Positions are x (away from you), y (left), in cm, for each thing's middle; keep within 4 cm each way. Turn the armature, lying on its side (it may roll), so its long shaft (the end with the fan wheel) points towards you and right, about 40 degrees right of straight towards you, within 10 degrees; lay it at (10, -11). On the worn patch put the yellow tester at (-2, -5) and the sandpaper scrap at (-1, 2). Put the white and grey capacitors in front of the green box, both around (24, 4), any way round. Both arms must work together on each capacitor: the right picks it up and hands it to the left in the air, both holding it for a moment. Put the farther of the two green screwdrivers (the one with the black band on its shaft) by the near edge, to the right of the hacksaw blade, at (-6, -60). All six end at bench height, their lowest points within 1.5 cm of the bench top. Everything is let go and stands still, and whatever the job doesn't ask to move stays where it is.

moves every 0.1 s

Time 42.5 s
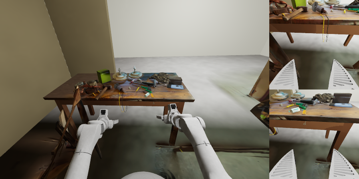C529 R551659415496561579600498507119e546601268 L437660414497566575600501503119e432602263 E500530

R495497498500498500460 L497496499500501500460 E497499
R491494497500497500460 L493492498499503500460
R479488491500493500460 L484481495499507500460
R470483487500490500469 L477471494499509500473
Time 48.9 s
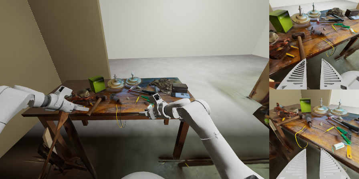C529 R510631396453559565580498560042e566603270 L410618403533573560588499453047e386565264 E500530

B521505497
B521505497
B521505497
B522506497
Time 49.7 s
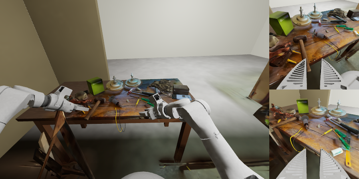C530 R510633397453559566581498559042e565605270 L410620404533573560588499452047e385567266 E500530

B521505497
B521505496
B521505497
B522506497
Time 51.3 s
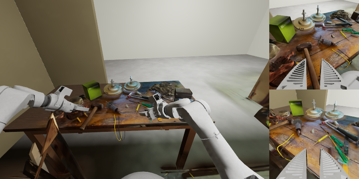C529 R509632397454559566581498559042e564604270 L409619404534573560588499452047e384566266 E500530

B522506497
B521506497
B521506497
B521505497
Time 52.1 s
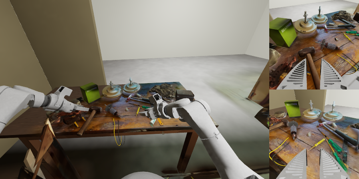C530 R511636396453559565580498559042e567608269 L412623403533573560588499452047e387570265 E500530

B522506497
B521506497
B521506497
B521506497
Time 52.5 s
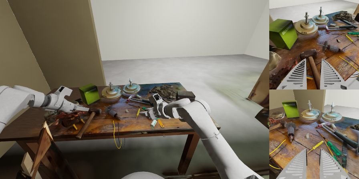C530 R510635394453559565580498560042e567608268 L410622400533573560588499453047e387569261 E500530

B521505496
B522505497
B522505497
B522506497
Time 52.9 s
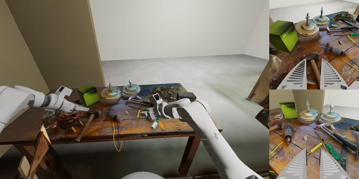C530 R509633394453559565580498560042e566605268 L410620400533573560588499453047e386567262 E500530

B522506497
B521506496
B521506496
B521506497
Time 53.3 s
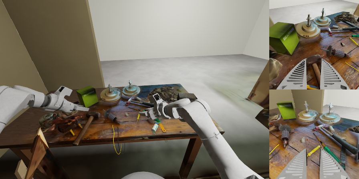C530 R510632395454559566581498559042e565604269 L410618403534573560588499452047e384565265 E500530

B521506497
B521506497
B522506497
B522505497
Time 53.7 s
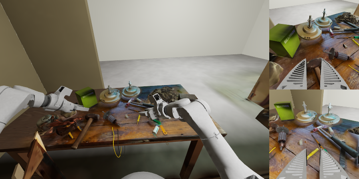C529 R509630395453559565580498560042e565603269 L410617402533573560588499453047e385564263 E500530

B522505497
B522505497
B521506497
B521506497
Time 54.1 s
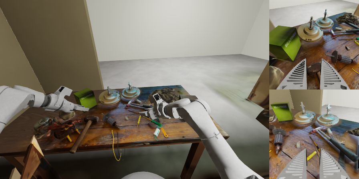C530 R513632394454559566581498559042e568604267 L413618401534573560588499452047e388565263 E500530

B521506497
B521506497
B521506497
B522506497
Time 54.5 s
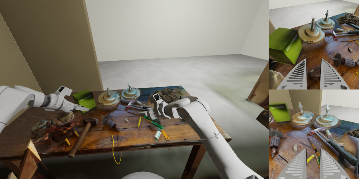C529 R513631400453559565580498560042e569603274 L414617407533573560588499453047e389564268 E500530

B522506497
B522506496
B522505496
B516505498
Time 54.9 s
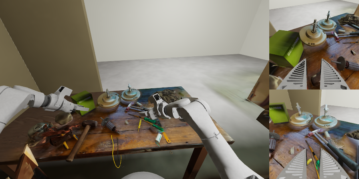C530 R511631394453559565580498560042e568603268 L411617400533573560588499453047e388564261 E500530

B511504499
B507503499
hold
hold
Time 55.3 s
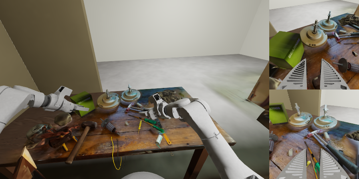C530 R511632395453559565580498559042e566604269 L411618402533573560588499452047e386566264 E500530

hold
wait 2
R483510495e489502493
R444527484e465505480
R411534473e446503469
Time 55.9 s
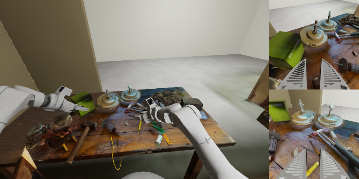C530 R497638391454560565580497560042e560605265 L411618402533573560588499452047e386566264 E500530

R420521474e452500473
R460506487e475498487
R491499498
hold
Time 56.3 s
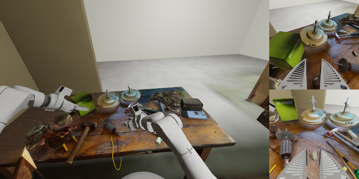C530 R482642385453560565580498560042e549605259 L411618402533573560588499452047e386566264 E500530

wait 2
R500503503500502499500
R498506505499503499500
R495512506498503498500
R495514508497503497500
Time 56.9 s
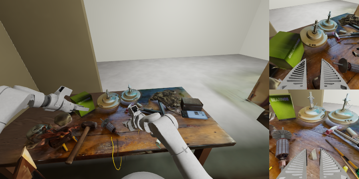C530 R482646387457562566582498557042e546604260 L411618402533573560588499452047e386566264 E500530

R495511507498502498500
R496508506
R498504504500501500495
R499500503500500500495
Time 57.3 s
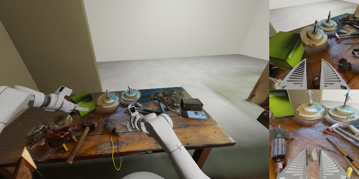C530 R481649389459564565583498555039e544603261 L411618402533573560588499452047e386566264 E500530

R500498502501500500495
R500499501501500500495
R500500500500500500495
R500500500500500500495
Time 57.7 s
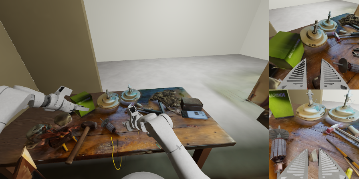C530 R481649389459563565583497555032e544603261 L411618402533573560588499452047e386566264 E500530

R501500500500500500495
R500500500500500500495
R500500500500500500495
R500500500500500500495
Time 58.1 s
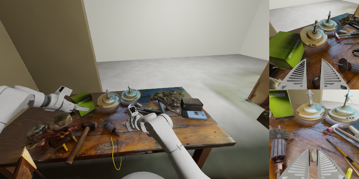C530 R481649389459563565583497555024e544603261 L411618402533573560588499452047e386566264 E500530

R500500500500500500495
R500500500500500500495
R500500500500500500495
R500500500500500500495
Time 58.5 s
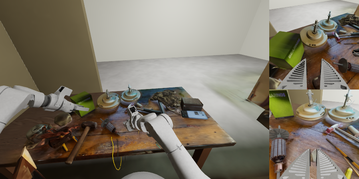C530 R481649389459563565583497555019e544603261 L411618402533573560588499452047e386566264 E500530

R500500500500500500495
R500500500500500500495
R500493500501500500508
R500487500
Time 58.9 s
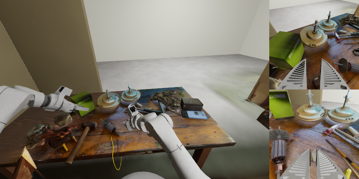C530 R481647389459563566583497555019e544603261 L411618402533573560588499452047e386566264 E500530

R500474500503500502500
R499463500504500503500
R499476499503500502500
R500493499
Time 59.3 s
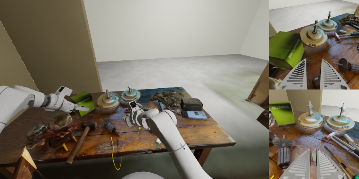C530 R481637389457559568584497555019e544603261 L411618402533573560588499452047e386566264 E500530

hold
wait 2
R497499497500498500500
R494499495499497500500
R487497489499493500500
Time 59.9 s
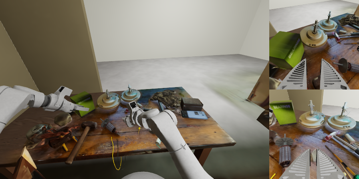C530 R479637388455559567582497557019e545603262 L411618402533573560588499452047e386566264 E500530

R480494485500489500500
R476492481500486499500
R474492479499485499500
R473492478500485499500
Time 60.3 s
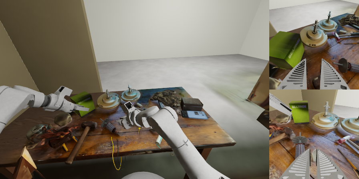C530 R470635380444560557570497572019e551604266 L411618402533573560588499452047e386566264 E500530

R473493479500485499500
R473495478500484499500
R473496479500484499500
R473498479500484499500
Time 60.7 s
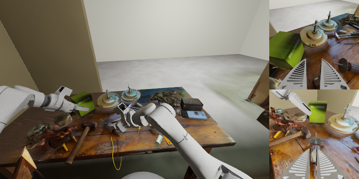C530 R459634370434561543552497585019e556602273 L411618402533573560588499452047e386566264 E500530

R473498480500484499500
R473499480500484499500
R473499481500484500500
R473502481500485500500
